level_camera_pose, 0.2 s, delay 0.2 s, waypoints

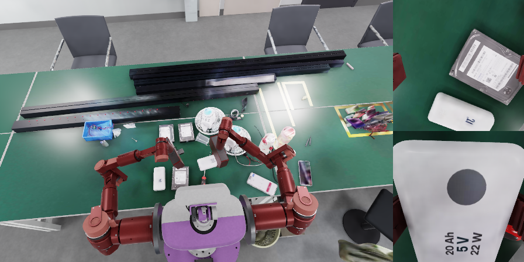R 99 1186 484, -5 100 -3, 33 -1 -94, 74. L -123 1153 477, 18 98 10, 48 0 -88, 92. Camera 1300, -1 87 50, 100 1 0
R525797371495600497533499406074 L469788369518598510548500412092

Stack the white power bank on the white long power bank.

R503796376494600498518499402033 L478782373532594507518501402092
